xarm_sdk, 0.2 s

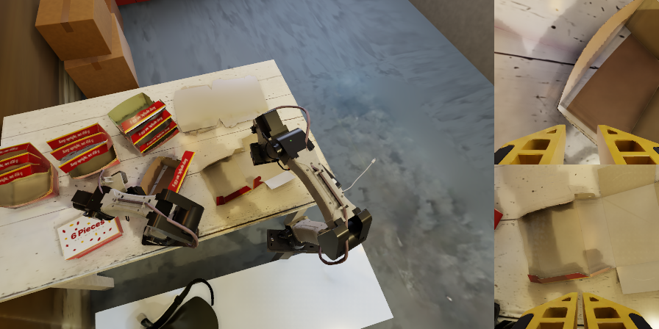R 229 -75 236, 34 31 -89, 33 -92 -20, 2. L 125 350 98, 58 -4 -82, 40 -86 32, 20. Camera -195 -41 989, 46 0 -89, 3 -100 2
right.set_servo_cartesian([229.1, -75.2, 236.0, -167.6, -24.9, 14.4])
right.set_gripper_position(17)
left.set_servo_cartesian([125.1, 350.0, 97.8, 158.4, -28.6, 35.6])
left.set_gripper_position(182)

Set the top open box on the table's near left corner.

right.set_servo_cartesian([220.0, -39.4, 218.4, -164.9, -23.8, 15.8])
right.set_gripper_position(13)
left.set_servo_cartesian([132.1, 354.8, 107.5, 158.9, -34.6, 26.6])
left.set_gripper_position(185)
